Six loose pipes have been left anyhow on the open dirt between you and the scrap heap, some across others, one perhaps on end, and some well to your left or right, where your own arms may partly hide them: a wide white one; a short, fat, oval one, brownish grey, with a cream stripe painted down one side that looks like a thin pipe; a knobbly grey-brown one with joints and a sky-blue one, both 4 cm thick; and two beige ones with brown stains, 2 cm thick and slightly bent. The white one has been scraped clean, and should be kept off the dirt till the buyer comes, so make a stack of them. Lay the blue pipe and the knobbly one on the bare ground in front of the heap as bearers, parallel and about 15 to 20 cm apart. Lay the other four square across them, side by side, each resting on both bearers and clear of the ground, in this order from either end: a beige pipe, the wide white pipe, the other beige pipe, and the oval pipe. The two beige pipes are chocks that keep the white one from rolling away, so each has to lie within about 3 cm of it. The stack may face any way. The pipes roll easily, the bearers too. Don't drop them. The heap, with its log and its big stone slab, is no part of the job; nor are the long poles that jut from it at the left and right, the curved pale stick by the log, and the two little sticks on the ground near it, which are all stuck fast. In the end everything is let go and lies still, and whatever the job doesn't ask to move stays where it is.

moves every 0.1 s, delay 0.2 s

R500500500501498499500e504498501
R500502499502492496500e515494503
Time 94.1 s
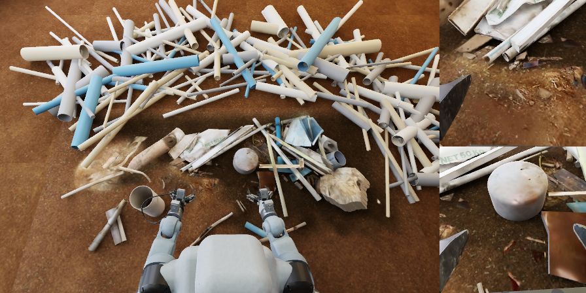C566 R557832338487558580599501516102e599775193 L456834335509559580599503486102e426777189

R501506496503485491500e529487506
R503512490503478486500e541479509
R503518481502470483500e549471513
R507526469499464480500e554464517
R516535456495460478500e555457522
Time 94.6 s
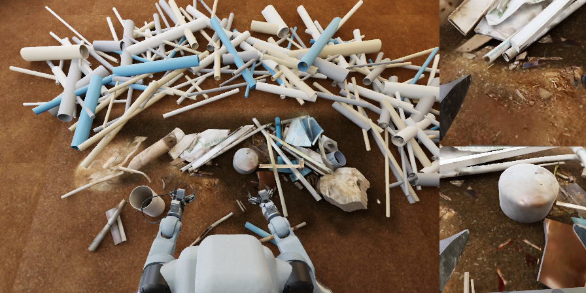C566 R556835335470557577586482547102e613766198 L456834335509559580599503486101e426777189

R530541443492458476500e553451526
R549544433488457474500e548446529
R568540427484459473500e541445532
R584530430482463473500e533446531
R592518436482467474500e525450530
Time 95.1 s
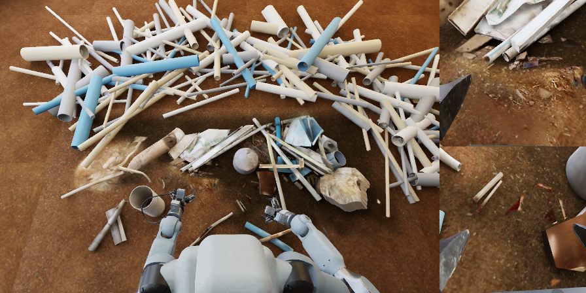C566 R571853308455580539523469592102e636745209 L456834335509559580599503486101e426777189

R589506449484473477500e518457526
R572499464487481482500e511468520
R544497479492490489500e506481512
R517498492497497496500e502493504
R504500497
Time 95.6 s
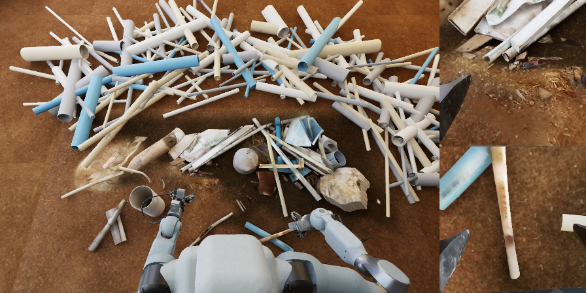C566 R613859281484599496467498594102e647724222 L456834335509559580599503486101e426777189

hold
hold
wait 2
R490510494500499500463
R480519489500499500463
R481514490499500500473
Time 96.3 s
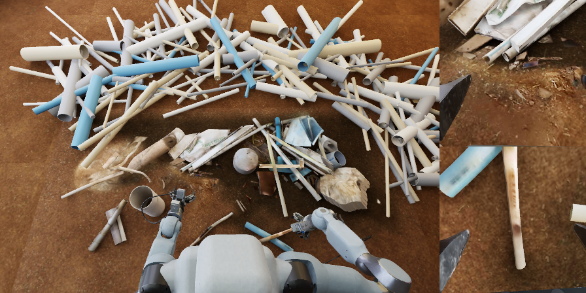C566 R613860280486599496465499594092e646725222 L456834335509559580599503486101e426777189

R484516494500500500491
R484524496
R481527491
R489524496
R496523500
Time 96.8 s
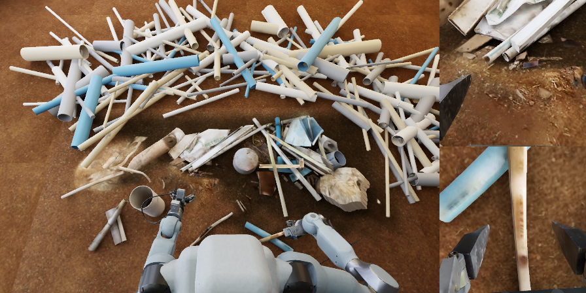C566 R604871275485599495465499594065e642736218 L456834335509559580599503486101e426777189

R499518500
R499513500
R499510502
R498510502
R498510502
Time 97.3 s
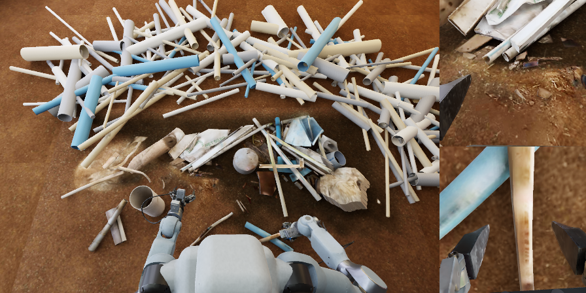C566 R603879274486599495465500594065e638745216 L456834335509559580599503486101e426777189

R498510501
R499506501500500500460
R500502501500500500460
R500500502500500500460
R500500501500500500464
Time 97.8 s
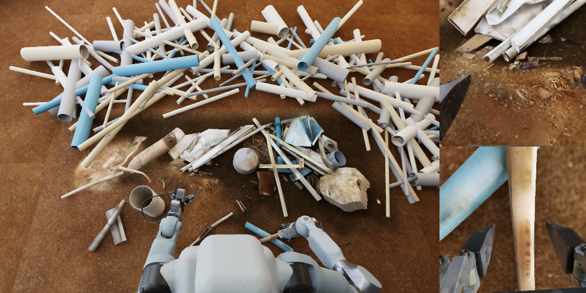C566 R602884274486599495465500594035e636748216 L456834335509559580599503486101e426777189

R500500501500500500476
R500500501500500500481
R500500501500500500481
R500500500500500500481
R499492500
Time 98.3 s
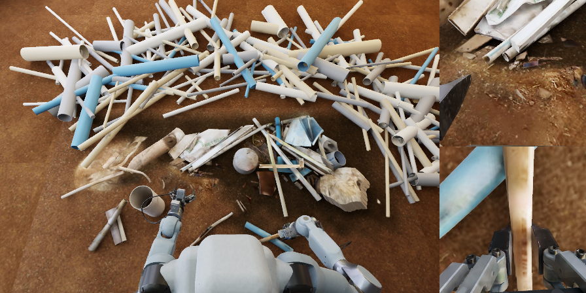C566 R602884274486599495465500594019e637748216 L456834335509559580599503486101e426777189

R499484500
R502474501
R503467500
R507466501
R509467501
R507481501
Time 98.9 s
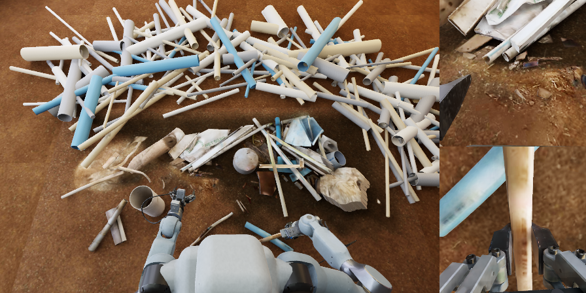C566 R603872274485599495466500594019e641739217 L456834335509559580599503486101e426777189

R502494500
R499500498
hold
hold
hold
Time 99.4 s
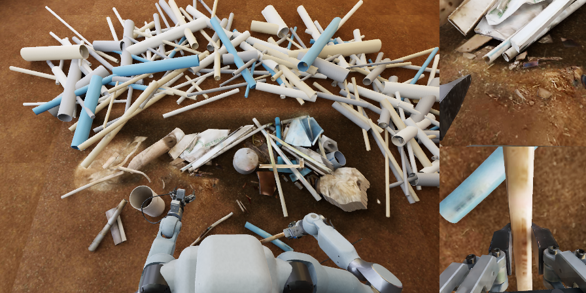C566 R605866274486599495465500594019e644731218 L456834335509559580599503486101e426777189

R510502502501505498490
R520505502501510497490
R531507501500514496490
R536508501500516495490
R538509502501517494490
R536509501501517494490
R535509501500517495490
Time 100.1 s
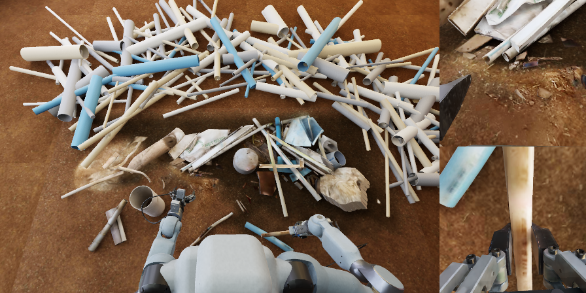C566 R619869277492600499490500599019e644731217 L456834335509559580599503486101e426777189

R534510502500517495490
R526521502501512496490
R516530502501507498490
R507522499500503500490
R504515501
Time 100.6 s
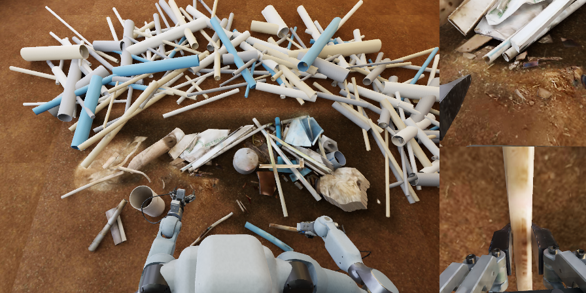C566 R633878278499600501513499599019e641737214 L456834335509559580599503486101e426777189

R502516502
R499516500
R500513500
R501506502500500500514
R500502501500500500513
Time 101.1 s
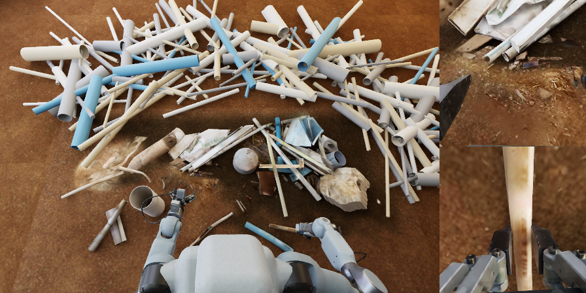C566 R633886278499600501514499599019e638745214 L456834335509559580599503486101e426777189

R500500501500500500510
hold
hold
hold
hold
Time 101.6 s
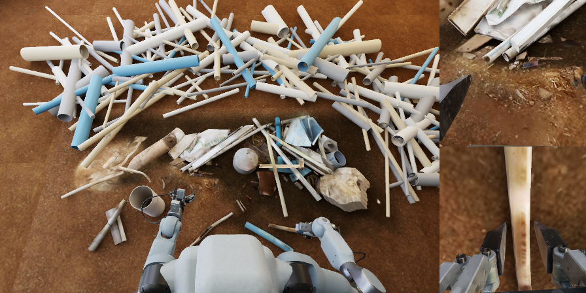C566 R633886278499600501514499599030e638745214 L456834335509559580599503486101e426777189

R500489500
R500478499
R501463500500500499540
R499455499500500500540
R498451500500499500540
R498451500500498500540
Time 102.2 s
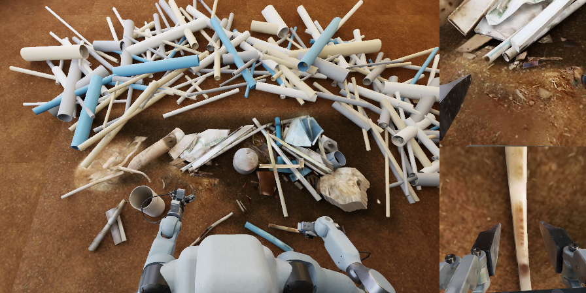C566 R634873278499600501516499599060e642734214 L456834335509559580599503486101e426777189

R497453499500498500529
R498456498500499500516
R498475496
R499493500
hold
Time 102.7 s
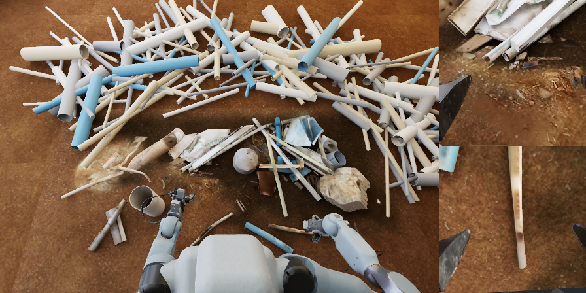C566 R634851278499600502515499599100e646716213 L456834335509559580599503486101e425777189

hold
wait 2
L504507487497504502500
L508513473493508504500
L506510480495506503500
L507508481496507503500
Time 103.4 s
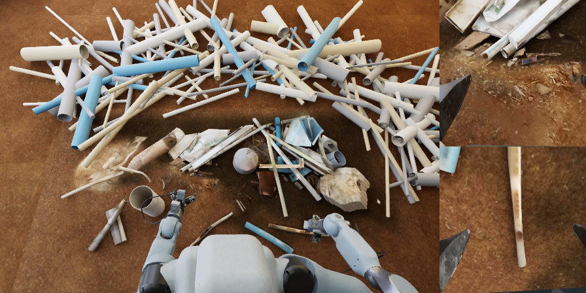C566 R634851278499600502514499599100e646715211 L457836331511562578598504482101e423776188

L509512473493509504500e474485500
L509514471492509504500e473484501
L510513472493509504500
L511515468492510504500
L510514470493509504500
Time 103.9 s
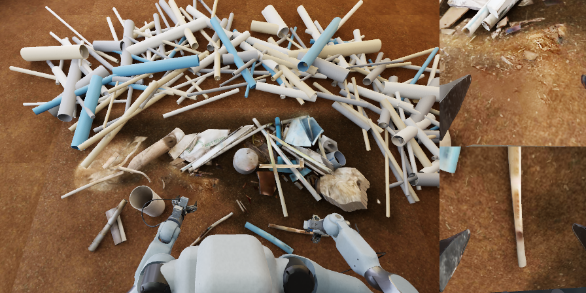C566 R634851278499600502514499599100e646715211 L461843318518572567594508467101e412769187

L509513471493509504500
L511515469492510504500e476487511
L509514472493509504500e476488513
L510513472493510504500
L511514469493510504500
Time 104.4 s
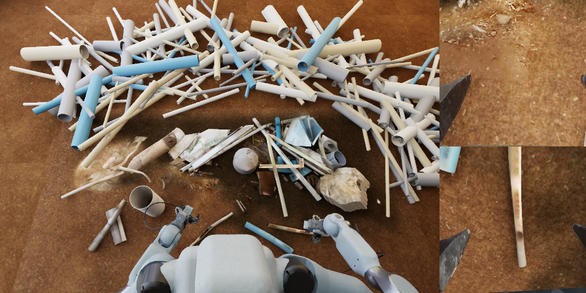C566 R634851278499600502514499599100e646715211 L465851302522582553586509450101e403763191

L509512473494509504500
L510513471493509504500e466485540
L510514470492510505500e456479561
L508513472493511505500
L510513473494510504500
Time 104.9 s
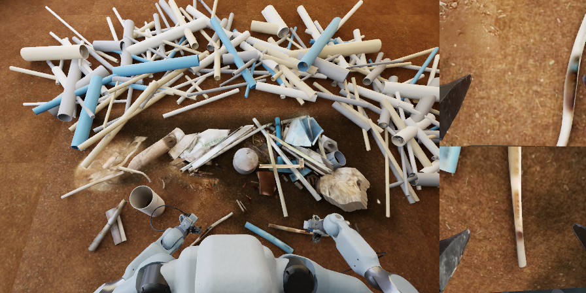C566 R634851278499600502514499599100e646715211 L470857288523589539578507438101e393758200

L508513475494509504500
L506511479495508503500e490493542
L504508485496506503500
L502505489497504502500
L502504492498503502500
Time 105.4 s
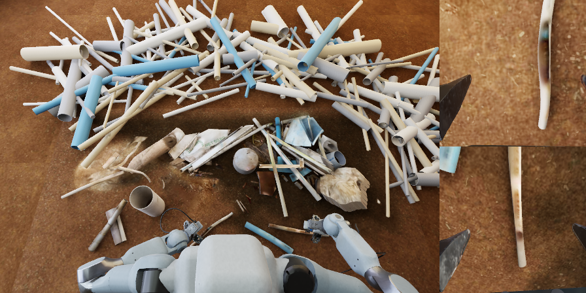C566 R634851278499600502514499599100e646715211 L474863276522594526567504426101e382753223

L501505491498503502500
L502504492498503501500
L500504493498502501500
L499504494499502501500
L500504493498502502500
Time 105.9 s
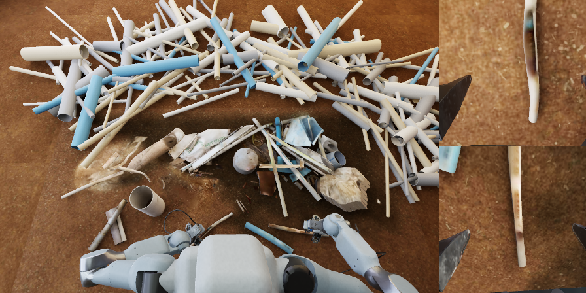C566 R634851278499600502514499599100e646715211 L476865271521596520563502423101e382753232

L501504493498502502500e500498518
L501502498
hold
hold
hold
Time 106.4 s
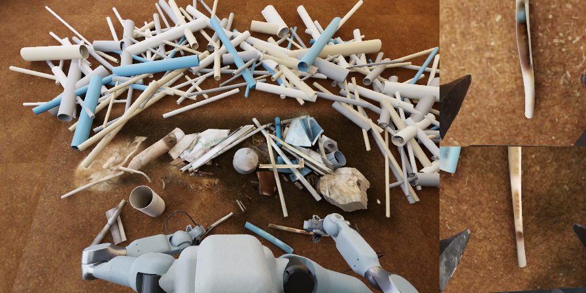C566 R634851278499600502514499599100e646715211 L476866269520596518561502421101e383753237

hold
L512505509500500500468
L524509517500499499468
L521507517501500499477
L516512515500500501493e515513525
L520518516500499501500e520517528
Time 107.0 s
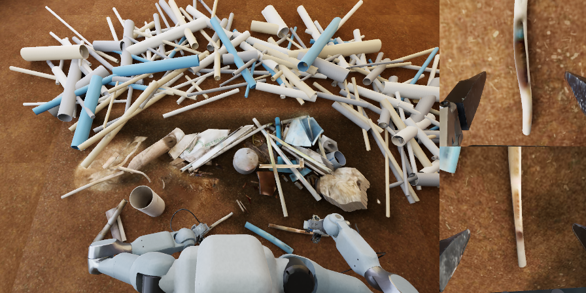C566 R634851278499600502514499599100e646715211 L482868273521596518562501421073e386757242

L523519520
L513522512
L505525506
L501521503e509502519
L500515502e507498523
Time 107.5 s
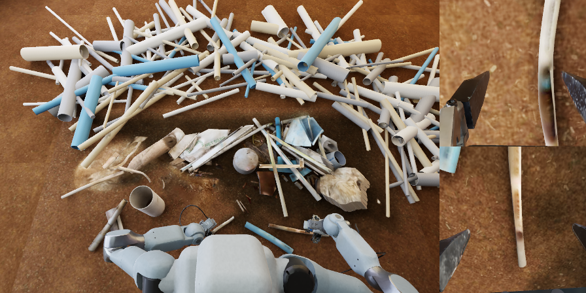C566 R634851278499600502514499599100e646715211 L491878280521596519563502422070e395765252

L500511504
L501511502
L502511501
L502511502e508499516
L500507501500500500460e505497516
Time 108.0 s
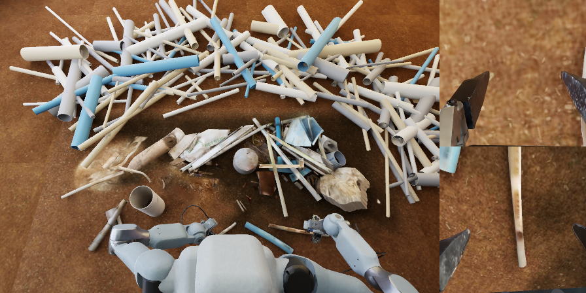C566 R634851278499600502514499599100e646715211 L492885281520596519563502422070e399766258

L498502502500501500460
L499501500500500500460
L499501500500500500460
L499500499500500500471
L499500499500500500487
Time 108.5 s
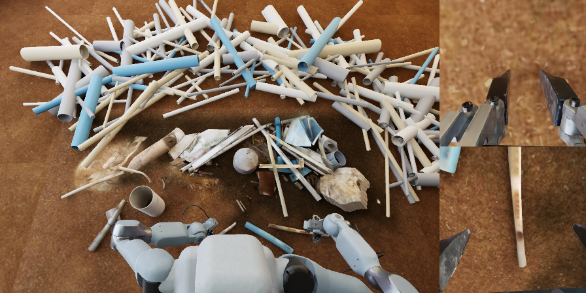C566 R634851278499600502514499599100e646715211 L492887281521596519563502422013e400765262

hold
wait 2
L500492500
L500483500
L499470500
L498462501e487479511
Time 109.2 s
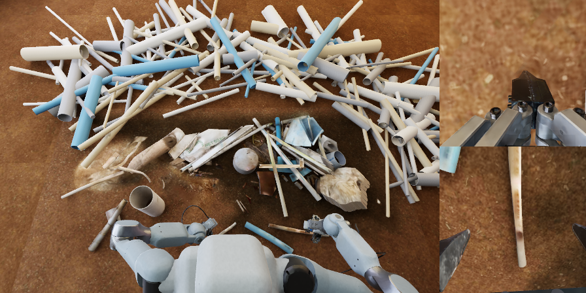C566 R634851278499600502514499599100e646715211 L491884280520596518563502422000e398763262

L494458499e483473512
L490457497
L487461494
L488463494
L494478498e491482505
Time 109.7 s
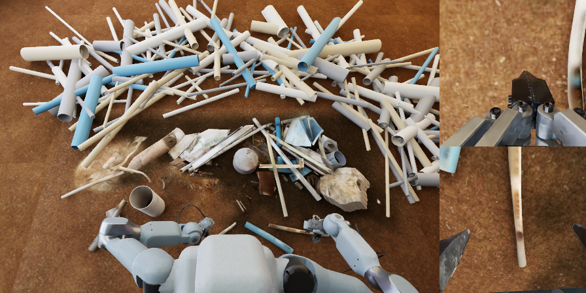C566 R634851278499600502514499599100e646715211 L486865279520596518563502422000e390753263

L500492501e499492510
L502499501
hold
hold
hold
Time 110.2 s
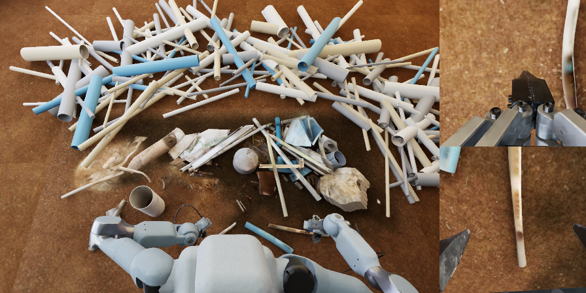C566 R634851278499600502514499599100e646715211 L484859278520596519563502422000e386747263

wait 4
L506508489497500496540
L513516478495499492540
L505514483497500496540
L505515482496500496540e503501505
L513518478495500492530e504503505
L510520475495500492517
